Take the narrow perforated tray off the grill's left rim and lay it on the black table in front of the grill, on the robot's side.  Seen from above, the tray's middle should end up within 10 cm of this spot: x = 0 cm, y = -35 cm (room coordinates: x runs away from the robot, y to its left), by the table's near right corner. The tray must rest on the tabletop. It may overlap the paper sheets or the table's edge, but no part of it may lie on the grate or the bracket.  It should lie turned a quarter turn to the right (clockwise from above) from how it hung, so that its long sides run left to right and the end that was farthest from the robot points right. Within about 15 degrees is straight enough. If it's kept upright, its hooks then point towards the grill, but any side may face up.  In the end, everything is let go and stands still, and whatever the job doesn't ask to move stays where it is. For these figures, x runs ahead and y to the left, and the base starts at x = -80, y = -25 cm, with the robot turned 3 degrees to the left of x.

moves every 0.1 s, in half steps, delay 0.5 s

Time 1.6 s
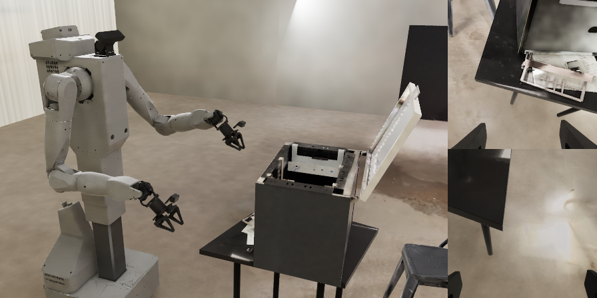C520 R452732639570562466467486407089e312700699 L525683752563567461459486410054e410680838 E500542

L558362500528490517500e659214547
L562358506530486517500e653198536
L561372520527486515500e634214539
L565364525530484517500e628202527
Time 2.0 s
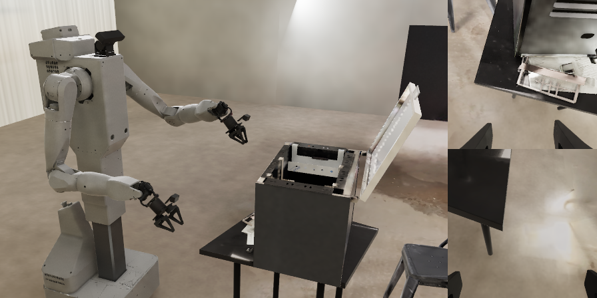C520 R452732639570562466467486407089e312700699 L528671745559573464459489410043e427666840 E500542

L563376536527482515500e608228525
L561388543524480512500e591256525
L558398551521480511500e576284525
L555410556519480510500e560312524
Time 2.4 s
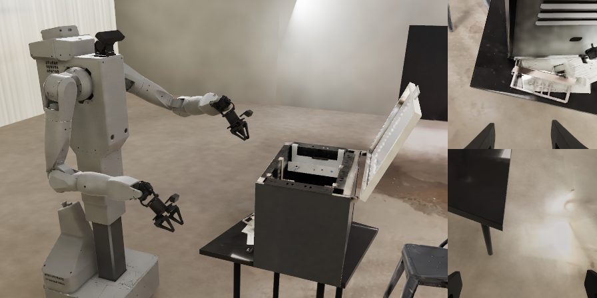C520 R452732639570562466467486407089e312700699 L530664738555576465456491411041e438652841 E500542

L552420557515482507500e547340523
L546430553512482504500e536368521
L537440548510486503500e524398519
L530450540507488502500e516426513
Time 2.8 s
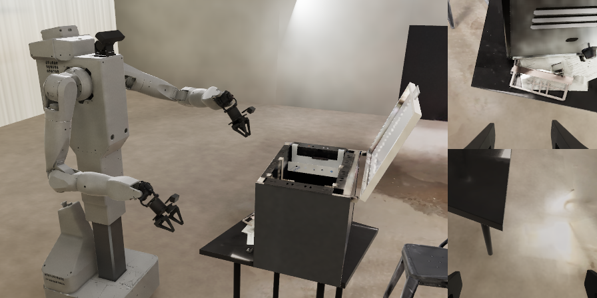C520 R452732639570562466467486407089e312700699 L531658735553579469456494411041e446639841 E500542

L523462528502492499500e508456510
L516474513
L504494505
L498510505
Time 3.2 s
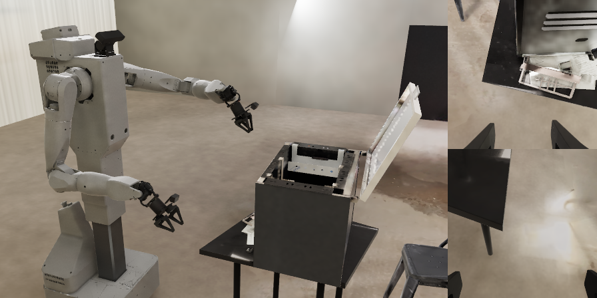C520 R452732639570562466467486407089e312700699 L534653738551582475460498409041e451625843 E500542

L500508504
hold
hold
B504498499
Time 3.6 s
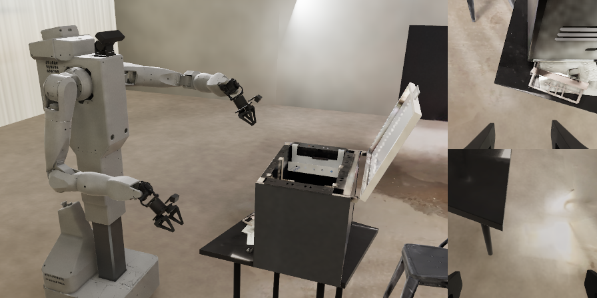C520 R452732639570562466467486407089e312700699 L538646741553582479464499407041e453616844 E500542

B508495499
B512492500
B515490500
B517488500
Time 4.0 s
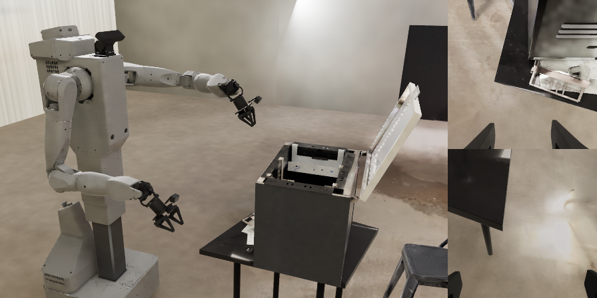C520 R452732639570562466467486407089e313700699 L538647742552583479464500407041e453617844 E500542

B517488500
B517488500
B517488500
B517488500
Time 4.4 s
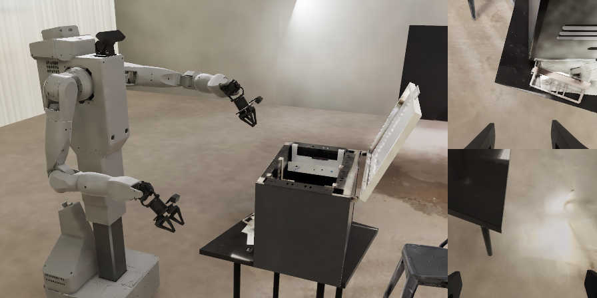C520 R453732638570562466467486407089e314700697 L539647741552583479464500407041e454617843 E500542

B517488500
B517488500
B517488500
B517488500
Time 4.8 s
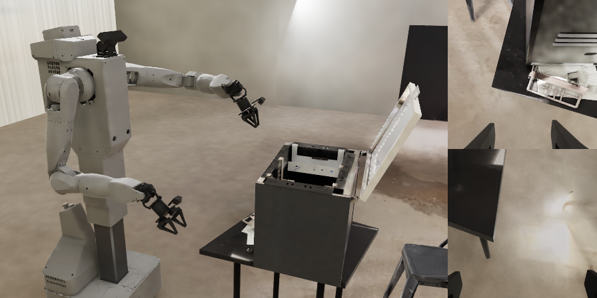C520 R456732634570562466467486407089e317700694 L542647737552583479464500407041e457617839 E500542

B517488500
B517488500
B517488500
B517488500
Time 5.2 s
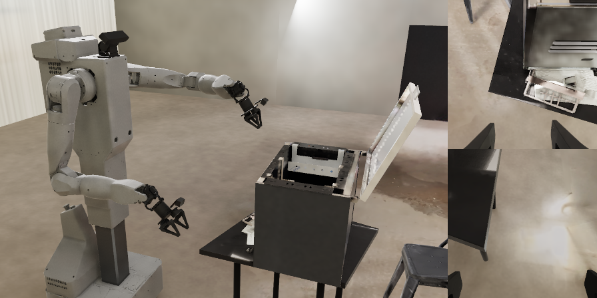C520 R459732630570562466467486407089e320700689 L545647733552583479464500407041e460617835 E500542

B517488500
B517488500
B517488500
B517488500
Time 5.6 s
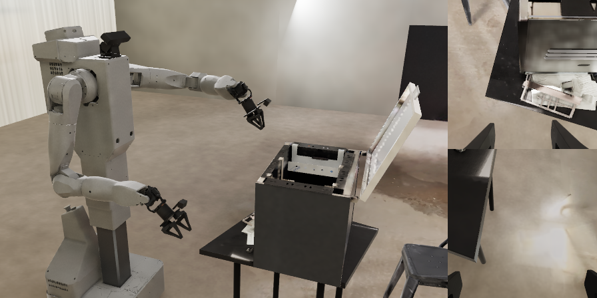C520 R462732626570562466467486407089e323700685 L548647729552583479464500407041e463617831 E500542

B517488500
B517488500
B517488500
B517488500
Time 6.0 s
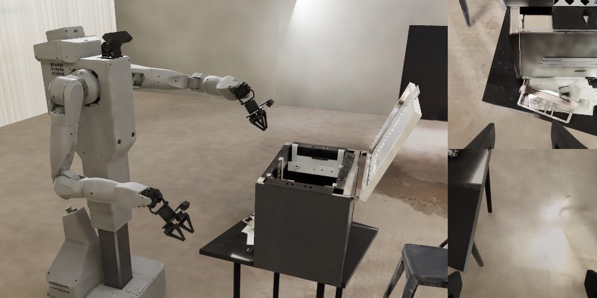C520 R465732622570562466467486407089e325700682 L551647725552583479464500407041e466617828 E500542

B517488500
B517488500
B517488500
B517488500
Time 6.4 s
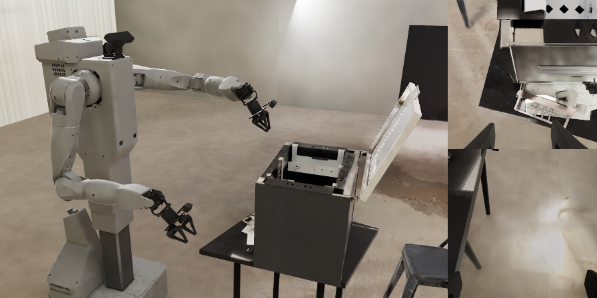C520 R468732618570562466467486407089e329700677 L554647721552583479464500407041e469617823 E500542

B517488500
B517488500
B517488500
B517488500
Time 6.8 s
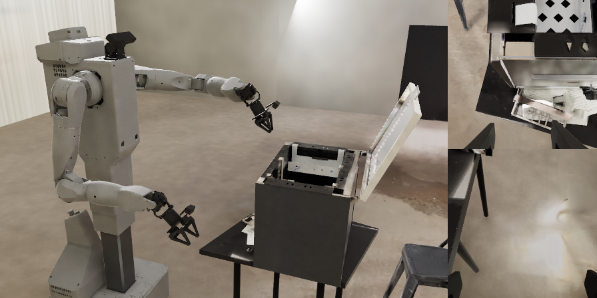C520 R471732614570562466467486407089e331700674 L557647717552583479464500407041e472617819 E500542

B517488500
B517488500
B517488500
B517488500
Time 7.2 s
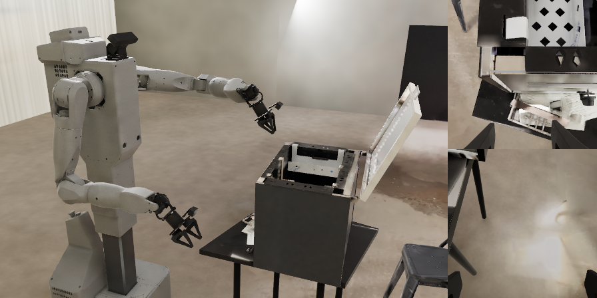C520 R474732610570562466467486407089e335700669 L560647712552583479464500407041e475617815 E500542

B517488500
B517488500
B517488500
B517488500
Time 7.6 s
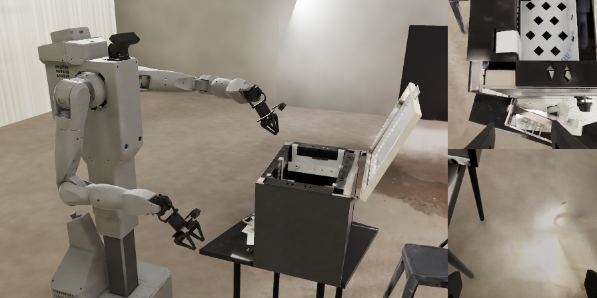C520 R477732606570562466467486407089e337700665 L563647708552583479464500407041e478617811 E500542

B517488500
B518488500
B518488500
B517488500
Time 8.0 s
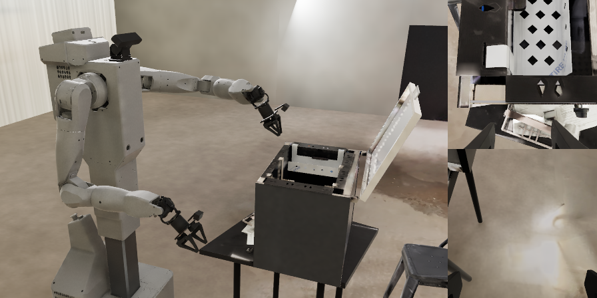C520 R479732602570562466467486407089e340700661 L566647705552583479464500407041e481617807 E500542

B517488500
B517488500
B517488500
B517488500
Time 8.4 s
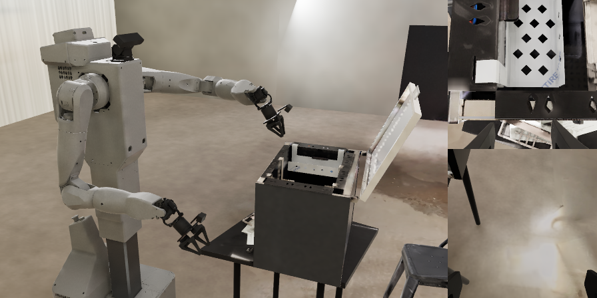C520 R482732598570562466467486407089e343700657 L569647701552583479464500407041e484617803 E500542

B517488500
B517488500
B517488500
B517488500
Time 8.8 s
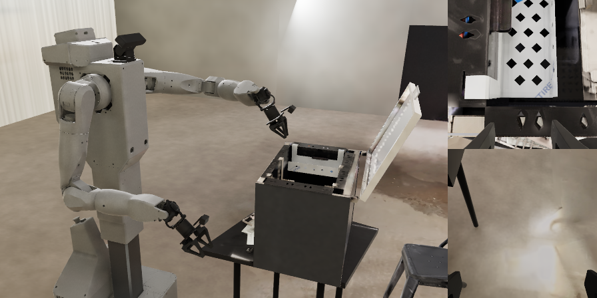C520 R486732594570562466467486407089e346700653 L572647697552583479464500407041e487617799 E500542

B517488500
B517488500
B517488500
B517488500
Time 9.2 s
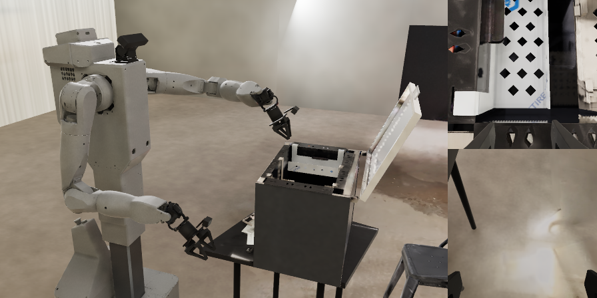C520 R489732589570562466467486407089e350700649 L575647692552583479464500407041e490617794 E500542

B517488500
B517488500
B517488500
B517488500
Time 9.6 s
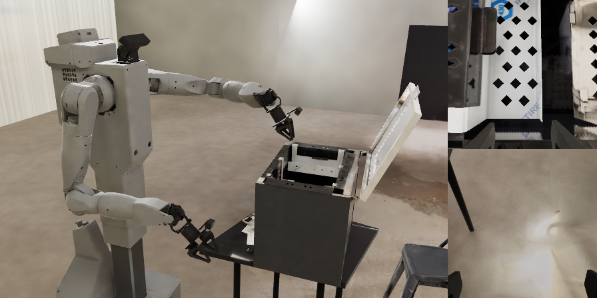C520 R492732585570562466467486407089e353700644 L578647688552583479464500407041e493617790 E500542

B517488500
B517488500
B513491500
B509494500
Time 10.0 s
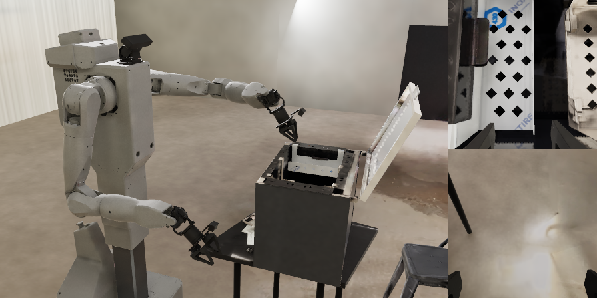C520 R495732581570562466467486407089e356700640 L581647684552583479464500407041e496617786 E500542

B505496500
hold
hold
hold
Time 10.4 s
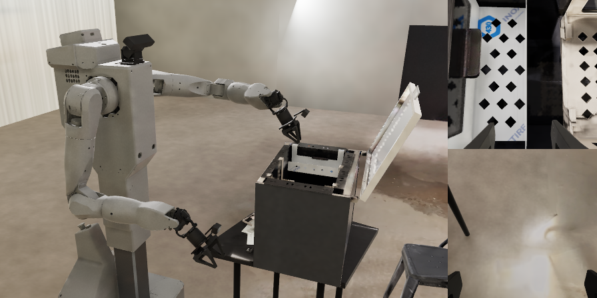C520 R498732577570562466467486407089e358700637 L584647680552583479464500407041e499617783 E500542

hold
L509522495503500501500
L519546488503500503500
L526566484505500507500
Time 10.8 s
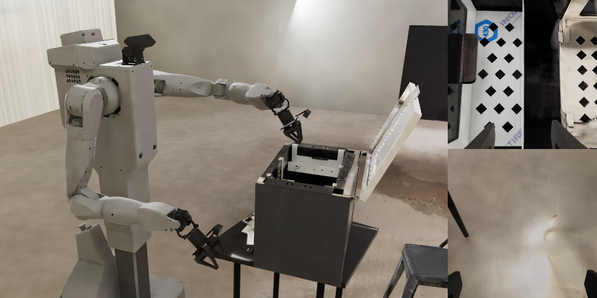C520 R499732576570562466467486407089e360700635 L585647678552583479464500407041e500617780 E500542

L524576478504502509500e513488467
L523562481502502506500e515476471
L532542488503500501500
L539522485
L527522488
L516532485501500502500e510486475
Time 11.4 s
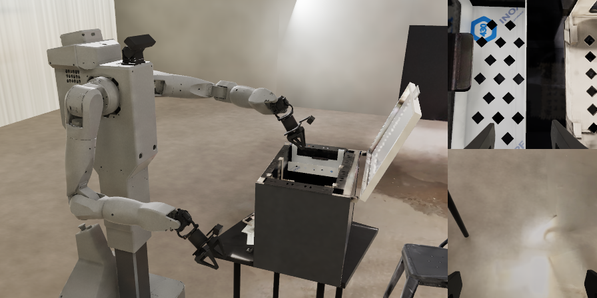C520 R499732576570562466467486407089e360700635 L589657677549585481464500407041e501618777 E500542

L514538491e509484478
L521524492
L522498490
L516500492
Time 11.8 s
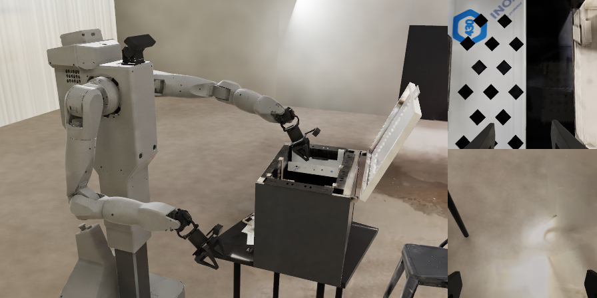C520 R499732576570562466467486407089e360700635 L595667675548586482464500407041e503617771 E500542

L510508492
L511510494e504492488
L509512495e504490488
L509508495
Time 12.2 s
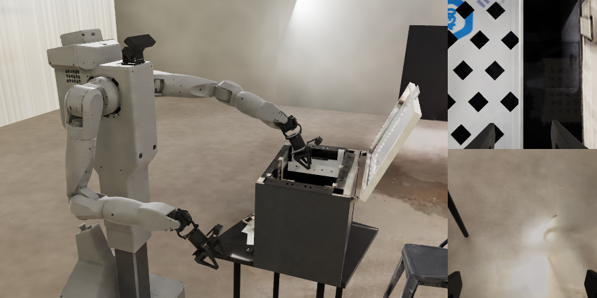C520 R499732576570562466467486407089e360700635 L597676674546587482464500407041e504617767 E500542

L512498491
L510498492
L507498495
L503496497
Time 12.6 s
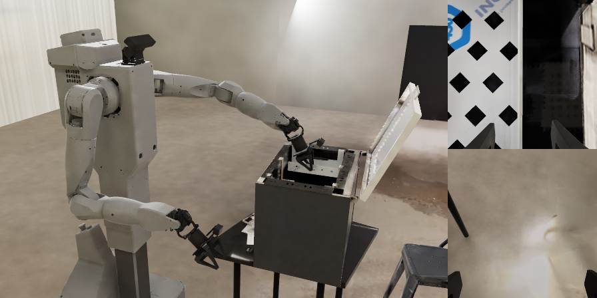C520 R499732576570562466467486407089e360700635 L598678673546587482464500407041e505617765 E500542

L502496499
L502496499
L502496499
L502496499
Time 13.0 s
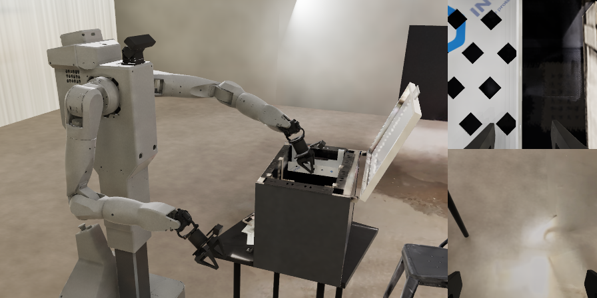C520 R499732576570562466467486407089e360700635 L600680672546587482464500407041e505617764 E500542

L502496499
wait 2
L503498501500500500477
L504498505500500500477
L502500506500500500470
L501500504500500500484
hold
L499502503
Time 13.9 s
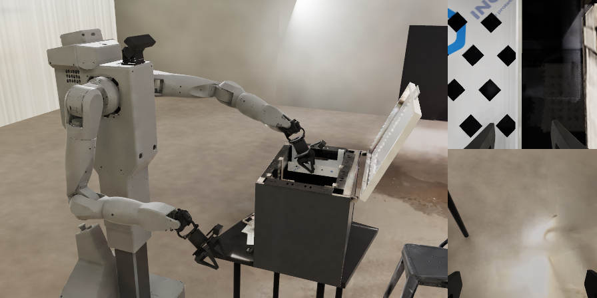C520 R499732576570562466467486407089e360700635 L600679672547587482464500407036e505617763 E500542

L499504503
L499504503
L498492501
L498480501
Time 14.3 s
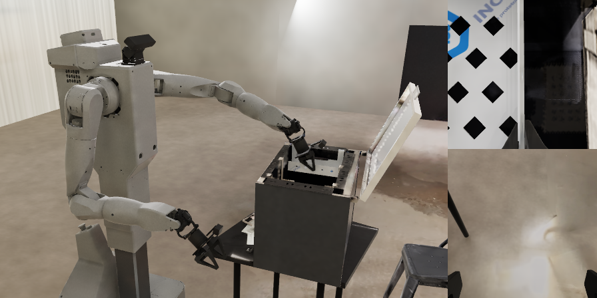C520 R499732576570562466467486407089e360700635 L601679672547586482463501407004e505616763 E500542

L497470499
L501462502
L499466487
L498470473
L492476462
L489480453
L490464457
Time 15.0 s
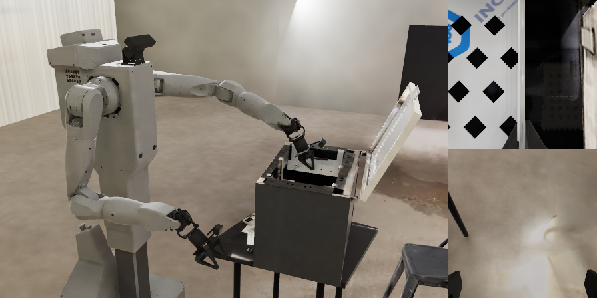C520 R499732576570562466467486407089e360700635 L599678672545587482463499407003e505616764 E500542

L494450468
L502424482
L507404491
L510392498
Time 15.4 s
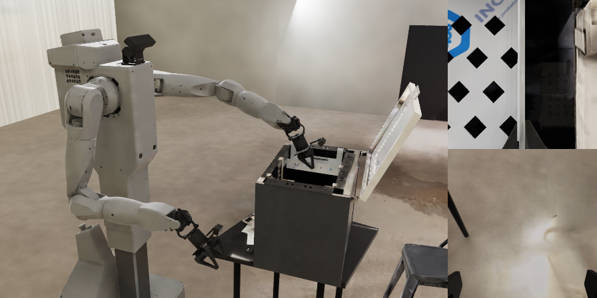C520 R499732576570562466467486407089e360700635 L599676671545587483465500407003e506615763 E500542

L509392501
L510400503
L509406501e504446505
L506438500e503458503
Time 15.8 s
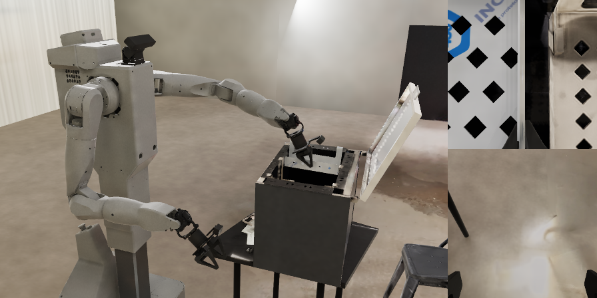C520 R499732576570562466467486407089e360700635 L595669664544588482463500407003e506613760 E500542

L506458500
L507480502
L506490504
L506490504
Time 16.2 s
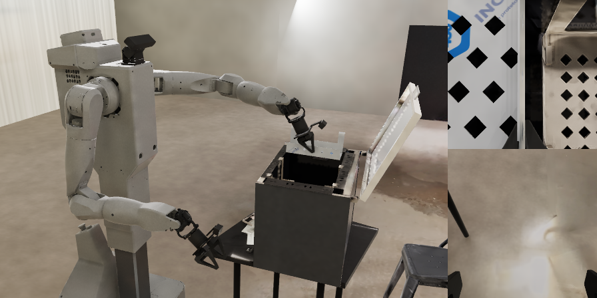C520 R499732576570562466467486407089e360700635 L596654664545588482464499407003e507607760 E500542

L503490503
L504490505
L503492501
L502492499
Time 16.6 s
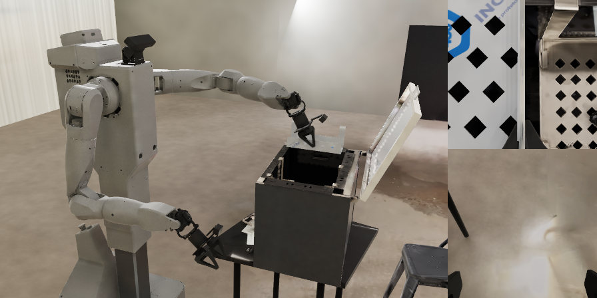C520 R499732576570562466467486407089e360700635 L596647663545587481463499407003e508602761 E500542

L501494497
L501496497
hold
hold
hold
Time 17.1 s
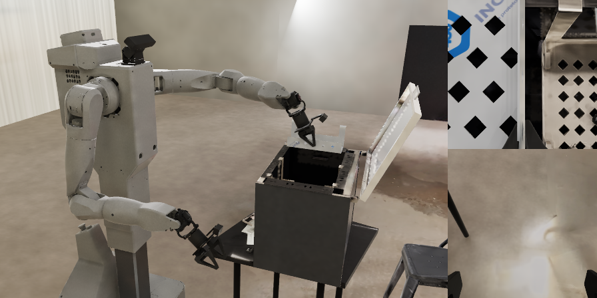C520 R499732576570562466467486407089e360700635 L597647664546587482464500407003e508602761 E500542

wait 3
L470500499500512500497
L441498497500522500497
L420500498499528503497
L426502507500526500497
L431502509500524500497e488482554
L427502506501526502497e488480547
L428496502502526499497
